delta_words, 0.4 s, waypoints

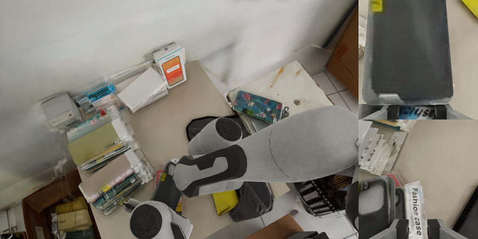R 30 892 224, -32 95 -5, 53 22 82, 19. L -56 893 50, 5 99 9, 92 -1 -39, 33. Camera 962, 0 92 39, 100 0 0

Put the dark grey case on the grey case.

R left 8 down 25 near 10 tipnear 1 ccw 1 tipleft 1 open 3 L right 7 down 18 away 32 tipaway 2 cw 1 close 1
